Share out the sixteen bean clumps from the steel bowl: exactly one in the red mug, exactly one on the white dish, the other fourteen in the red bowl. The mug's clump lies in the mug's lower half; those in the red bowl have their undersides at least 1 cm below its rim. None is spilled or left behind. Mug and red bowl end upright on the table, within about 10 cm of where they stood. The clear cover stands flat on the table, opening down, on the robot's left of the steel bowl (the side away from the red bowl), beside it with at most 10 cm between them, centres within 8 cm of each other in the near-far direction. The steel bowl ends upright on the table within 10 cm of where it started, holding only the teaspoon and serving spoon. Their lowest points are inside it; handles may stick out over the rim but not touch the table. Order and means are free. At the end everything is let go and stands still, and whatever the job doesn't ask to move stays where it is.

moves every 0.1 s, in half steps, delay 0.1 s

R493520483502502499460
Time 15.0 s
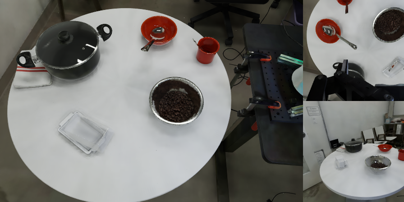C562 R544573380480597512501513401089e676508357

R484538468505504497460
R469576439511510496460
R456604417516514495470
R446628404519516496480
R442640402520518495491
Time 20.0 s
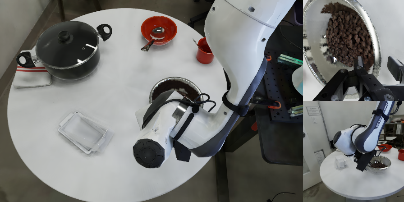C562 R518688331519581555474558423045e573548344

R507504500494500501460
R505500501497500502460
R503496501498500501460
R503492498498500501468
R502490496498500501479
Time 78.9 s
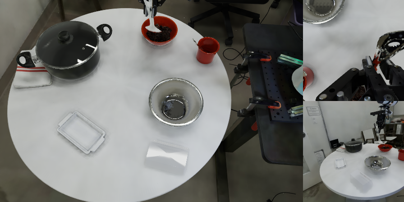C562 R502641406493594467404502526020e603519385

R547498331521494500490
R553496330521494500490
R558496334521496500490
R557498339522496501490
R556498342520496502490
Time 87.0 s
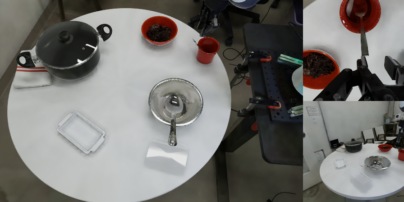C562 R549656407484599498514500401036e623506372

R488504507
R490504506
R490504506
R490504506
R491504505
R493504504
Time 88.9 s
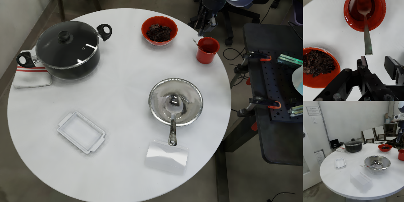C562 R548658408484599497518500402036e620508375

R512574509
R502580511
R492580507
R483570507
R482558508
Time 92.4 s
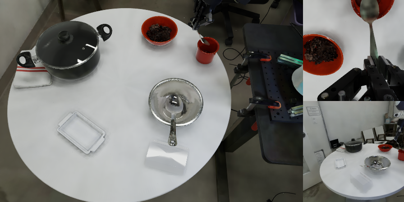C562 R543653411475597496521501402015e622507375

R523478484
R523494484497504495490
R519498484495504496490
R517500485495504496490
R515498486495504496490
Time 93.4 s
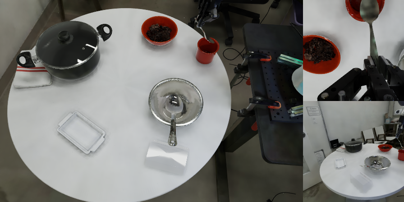C562 R546649409477597495520499402015e627505368

hold
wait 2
R485504479502498499490
R471504459502498496490
R450508423501496495490
R431510394501494495490
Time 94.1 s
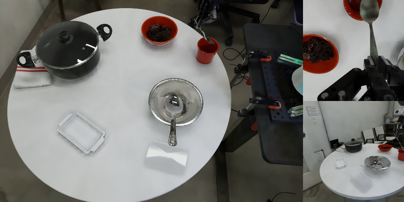C562 R544648404479598495521500402015e627505368

R417512377501494495490
R406514374501496495490
R399514376500496496490
R395516376500496496490
R394520374497496495490
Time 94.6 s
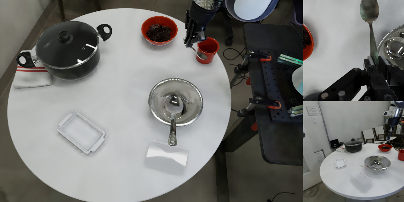C562 R531649381485599498525502403015e622506366

R394522374498496492490
R400534385497498490490
R402544393497498488490
R407562404497500488490
R409576412497500488490
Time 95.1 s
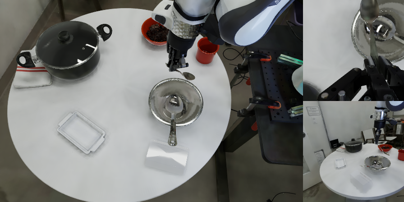C562 R517652358490599499528502404015e610511368

R411588420499502487490
R415596427501502486490
R424594438501502486490
R434588446500500488490
R448584463499500491490
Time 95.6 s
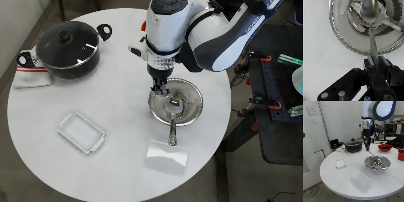C562 R506664345498600500528501404015e594521367

R461582477
R475576489
R484568496
R484550496
R481534495
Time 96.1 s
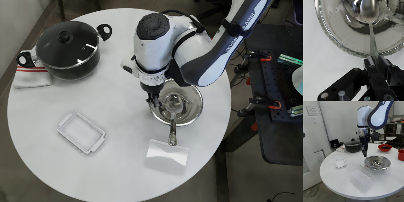C562 R504674343501600501528500404015e585529366

R480522493
R480516493
R482516492
R484516493
R490514494
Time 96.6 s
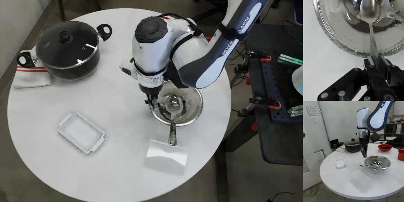C562 R503676342501600501528500404015e584531366

R494510497
R499504498
hold
hold
hold
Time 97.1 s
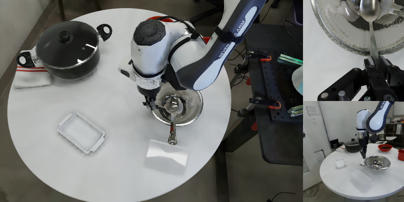C562 R502678342500600500528500404015e582532366

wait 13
R503498501500500500521
R503498501500500500521
R503498501500500500521
R501498502500500500512
R499496503
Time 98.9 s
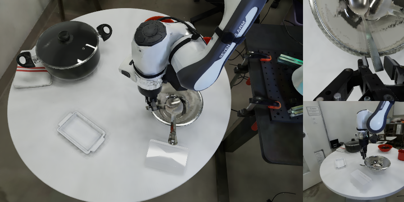C562 R502678342500600500528500404036e582532366

R497496502
R499496503
hold
hold
hold
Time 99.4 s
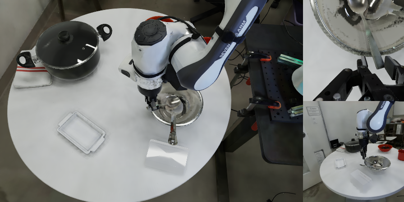C562 R502678342500600500528500404036e583531366

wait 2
R501474502
R499446503
R499418522500502500504
R503398540501504497500
R505414588500520496500
R507438626499534494500
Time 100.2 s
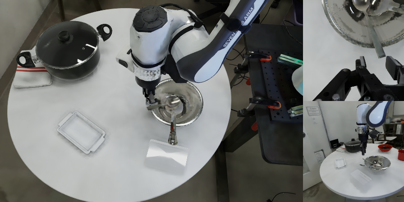C562 R500668345498600501524501403040e587527367

R507466654497540495500
R504484669497542495500
R501492668497548495500
R499492665497554495500
R491488658497562495500
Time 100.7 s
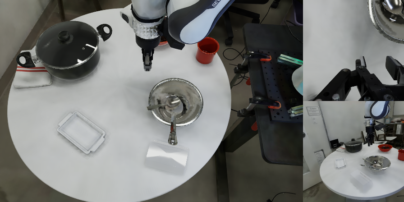C562 R500661379498600501493501400040e593523375

R483486653497568495500
R479490651497564495500
R476498649495558496500
R473510641495544496500
R472522634495530496500
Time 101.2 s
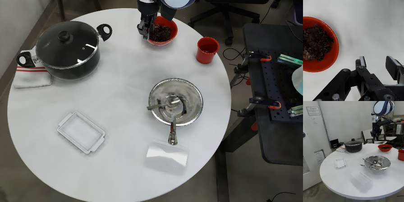C562 R500657410499600502456502410040e594524382

R472530614495520496500
R470532596494514497500
R472532567494508497500
R473528548494502497500
R476522526494498497500
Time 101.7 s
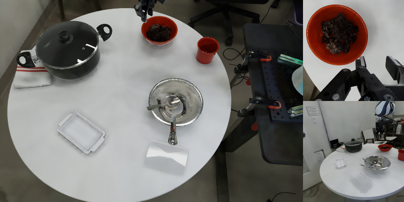C562 R499659429499600503445502416040e592529388

R480518509494496497500
R483516503494496497500
R486514499494496497500
R487514498494496497500
R489514497494496497500
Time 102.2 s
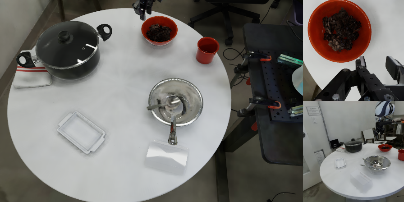C562 R498660431500600502445502417040e590531389

R488512500496496498500
R490510499
R493504500
R496500498
R498496497
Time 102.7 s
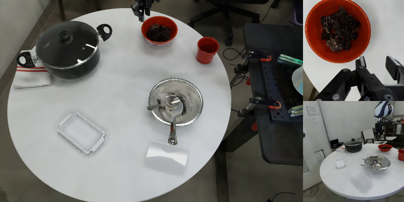C562 R496662431501600500446501416040e589533390

R501496497
R502496496
R503498498
R503498498
R503498498
R503498498
R503498498
R503498498
R503498498
R504498500
R504498500
R504498500
R504498500
R504498500
R518504519
R531510542
R543516561
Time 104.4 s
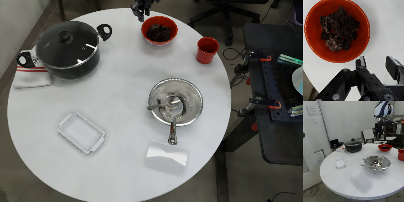C562 R498662432502600501446501416040e589534391

R547520572
R537518564
R526516552
R508512530499496505500
R497510515499496505500
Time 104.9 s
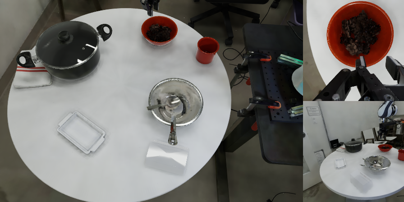C562 R506664442503600500445502416040e591533394

R492508507500496507500
R490508506501498506500
R490508506501498506500
R490508506
R493508504
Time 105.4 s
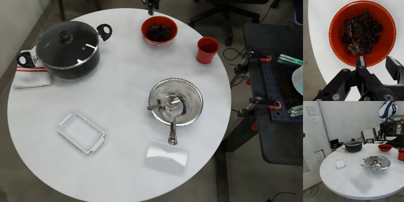C562 R506664443502600501446502416040e591533394

R495508503
R497506502
R497504502
R496504500
R496502500
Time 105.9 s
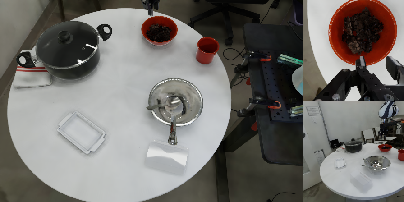C562 R505665443501600501446501416040e591534395

hold
hold
hold
hold
hold
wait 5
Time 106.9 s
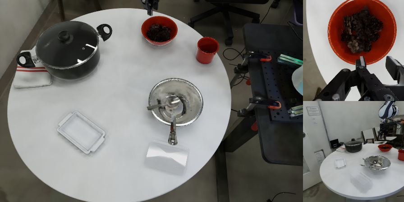C562 R505665443500600501446501416040e591534395

hold
hold
hold
R521520504499488498487
R540538509499474498487
R565564515499460498489
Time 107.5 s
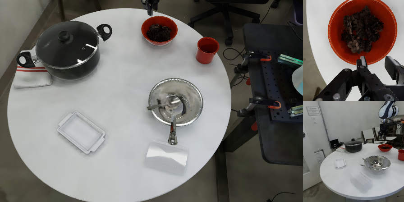C562 R506667444501600500450501413027e591535396

R584580520500450500500
R580578518501450502500
R569566511503454501500
R548554502503468501500
R531548498503480501500
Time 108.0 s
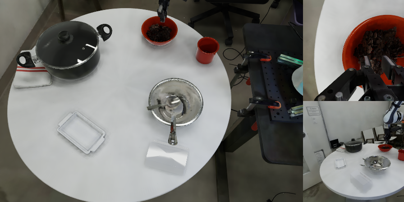C562 R518681448501600499474499403026e593539402

R518548494503488501500
R512552493504492502500
R509552495504494502500
R506550499
R506532503
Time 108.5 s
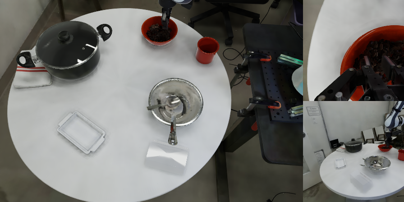C562 R520689447501600498478499403026e591542405

R504516507
R503506510
R505506509
R505506509
R504506507
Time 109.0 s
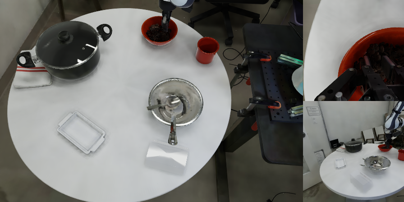C562 R520691447500600499479499402026e591544405

R505506504502500499474
R504504502502500499474
R503502501502500499477
R499498498500502500487
R498496497500502500488
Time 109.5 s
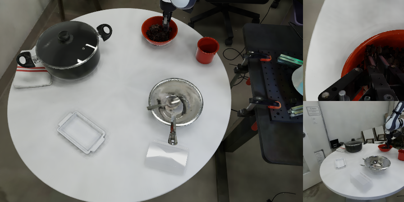C562 R521693448501600500480500402012e590545406

R498496497500502500488
R498496497
R498496497
R498496497
R498496497
R499496498
R499496498
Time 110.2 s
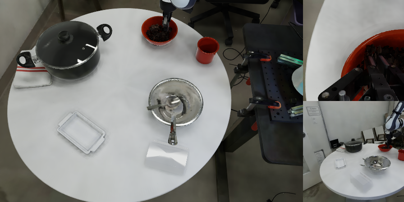C562 R521693448501600500479500402012e590545406

R499496498
R499496498
R500496500
R500496500
R503496501
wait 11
R501472497
R498446497
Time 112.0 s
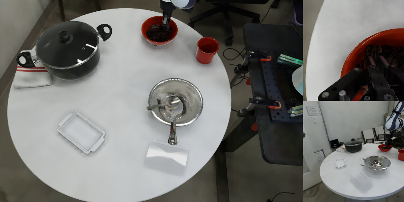C562 R520692448500600500479500402012e591544405

R486424487499502498490
R475410477499506498490
R449406453499520498490
R428408436499534498490
R414414425499540498490
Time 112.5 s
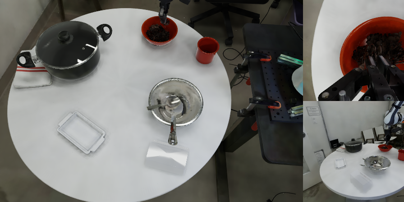C562 R514677444500600500471500404012e592537399

R409418428499542498490
R417430445501536497490
R426440460501532497490
R446460478501526497490
R459474489501520497490
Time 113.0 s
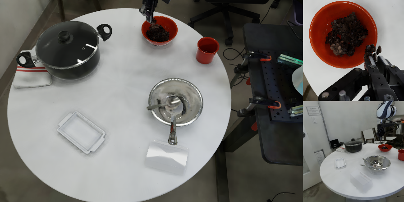C562 R500663431500600500451500413012e590532390

R475488501501512497490
R485498506501508497490
R489502509
R491504508
R490504506
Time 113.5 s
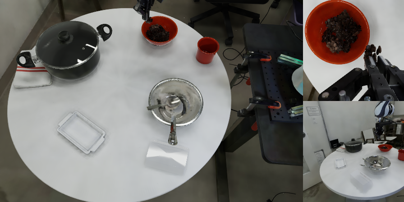C562 R498661430500600501446501416012e590532389

R490504506
R489504504
R489506504
R493508504
R495508503
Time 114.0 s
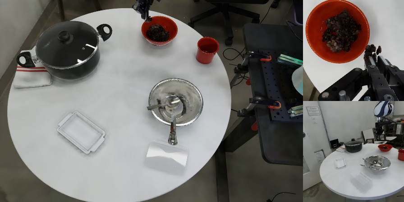C562 R497660430501600501446501416012e589532389

R499506503
hold
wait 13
R489498474499494503490
R476498451500490504490
R454500406501482506490
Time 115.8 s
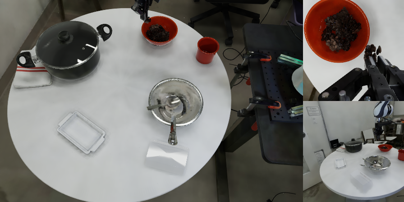C562 R495661429501600500447501415012e588533388

R436502375505478509490
R422504351506474510490
R417508342507474512490
R415512343506472515490
R414518349506472515490
